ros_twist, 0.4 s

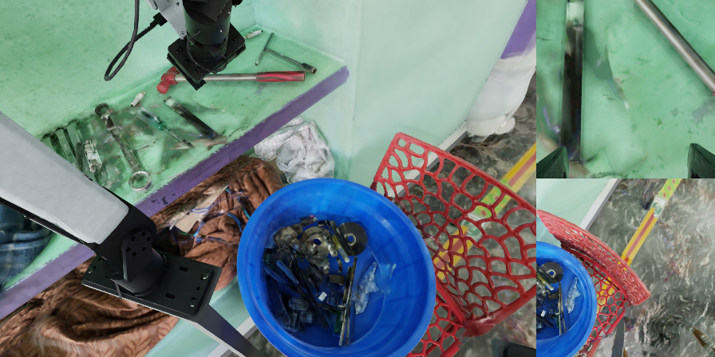R 276 -325 307, 47 1 -88, -1 -100 -2, 98. L 334 285 145, 46 48 -75, 84 -52 18, 62. Camera -81 -4 410, 56 30 -77, 30 -94 -15

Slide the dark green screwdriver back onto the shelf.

right_twist: {linear: {x: 0.000, y: 0.000, z: 0.000}, angular: {x: 0.00, y: 0.00, z: 0.00}}
right_gripper: {position: 0.098}
left_twist: {linear: {x: -0.001, y: -0.102, z: 0.033}, angular: {x: -0.04, y: 0.10, z: -0.04}}
left_gripper: {position: 0.070}
